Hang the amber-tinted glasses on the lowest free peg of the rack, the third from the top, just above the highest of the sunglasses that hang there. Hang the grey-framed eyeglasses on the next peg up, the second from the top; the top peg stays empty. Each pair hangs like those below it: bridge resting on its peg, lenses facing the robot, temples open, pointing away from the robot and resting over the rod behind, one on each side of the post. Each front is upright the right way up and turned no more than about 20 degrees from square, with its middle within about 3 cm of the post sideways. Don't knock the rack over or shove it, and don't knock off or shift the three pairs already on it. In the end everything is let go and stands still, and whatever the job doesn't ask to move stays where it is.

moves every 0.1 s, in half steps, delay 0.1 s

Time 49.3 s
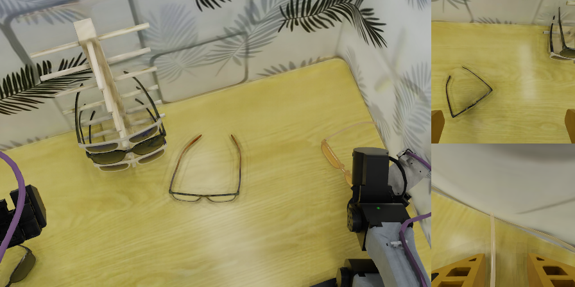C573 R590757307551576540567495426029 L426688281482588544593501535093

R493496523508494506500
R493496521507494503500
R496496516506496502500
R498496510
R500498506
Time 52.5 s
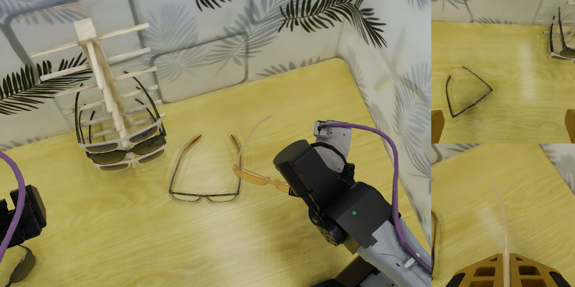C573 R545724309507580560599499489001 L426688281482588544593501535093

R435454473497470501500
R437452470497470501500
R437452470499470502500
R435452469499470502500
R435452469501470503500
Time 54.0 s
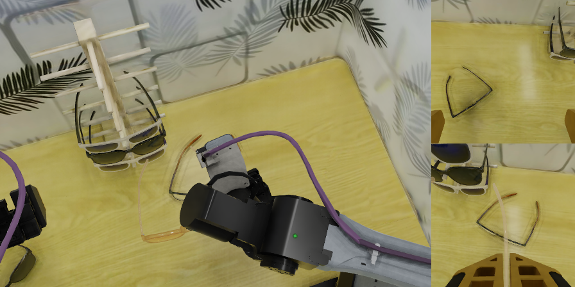C573 R503704296471577557590501544001 L426688281482588544593501535093

R438446520518490508500
R430444523520492510500
R429442536523496512500
R436442545523500512500
R441442549523502512500
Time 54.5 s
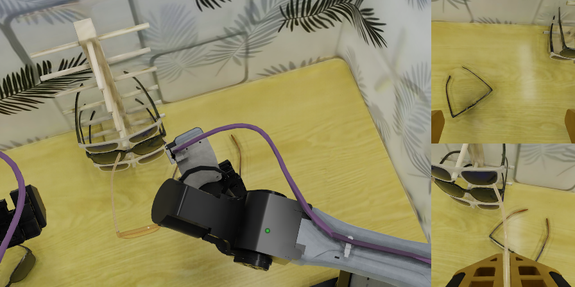C573 R493700300469573561588498547001 L426688281482588544593501535093

R452446549523504512500
R465452548521506511500
R473454545520506510500
R475454539518506509500
R477456534515506511500
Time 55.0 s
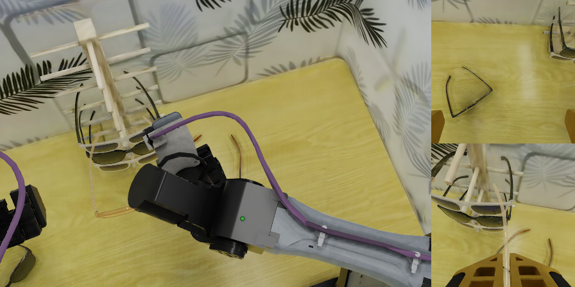C573 R487697306469567567589496545001 L426688281482588544593501535093

R479458530513504510500
R481460529511504509500
R481462529512504507500
R481462529512504507500
R484466524512504507500
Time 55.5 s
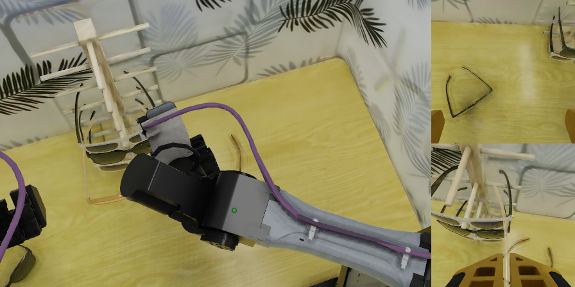C573 R485695310470565570590496543001 L426688281482588544593501535093

R488466519510504508500
R489468515510502508500
R490468513510502508500
R490468513510502508500
R491470511508502508500
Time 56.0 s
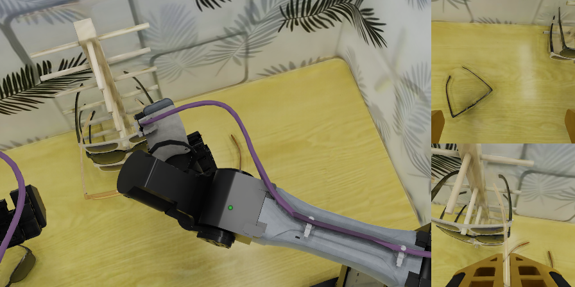C573 R484695311470563571591496542001 L426688281482588544593501535093

R492474510506502507500
R495482507505500504500
R498494504
hold
hold
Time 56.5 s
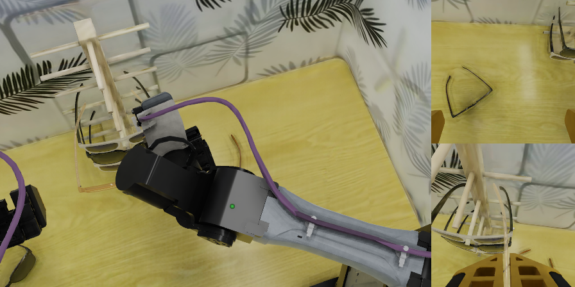C573 R483691312468560574591497541001 L426688281482588544593501535093

hold
hold
R495496522
R491492542501496498500
R490492539
R484494533499492502500
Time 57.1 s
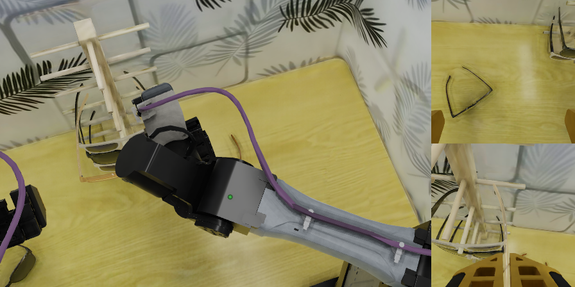C573 R484690319472559575592495539001 L426688281482588544593501535093

R477496525497490503500
R472496525496490505500
R477498525496492505500
R481498509497492503500
R482498506496494505500
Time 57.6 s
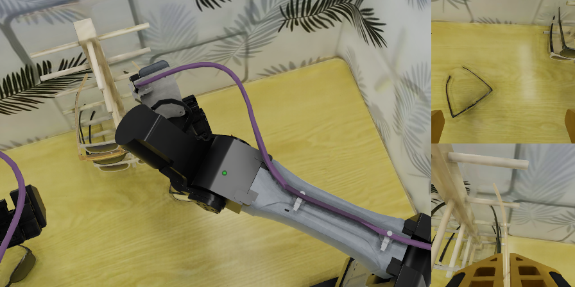C573 R482691325471560575592494540001 L426688281482588544593501535093

R482496506496498505500
R485498511496500505500
R486500512496502505500
R491502511497504503500
R492500508497504503500
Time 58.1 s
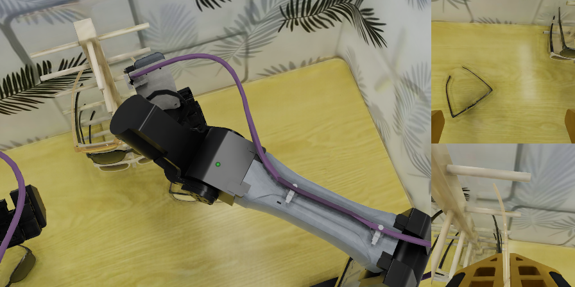C573 R481690328472559575592495538001 L426688281482588544593501535093

R494500504
hold
hold
hold
hold
R503502499
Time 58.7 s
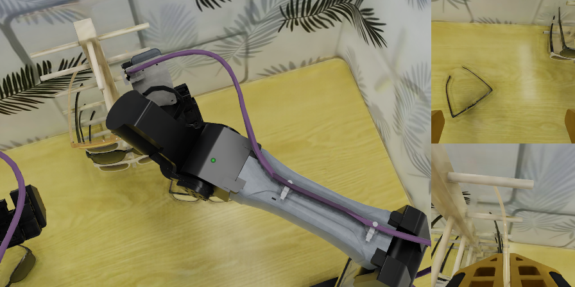C573 R479689328472559576592495538001 L426688281482588544593501535093

R503504497
R503506497
R502506496
R502506496
R501504498
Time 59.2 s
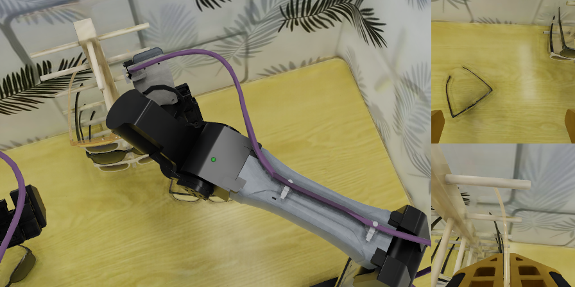C573 R480690328472559576593496537001 L426688281482588544593501535093

hold
hold
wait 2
R495502513
R491504527496498500500
R487504536
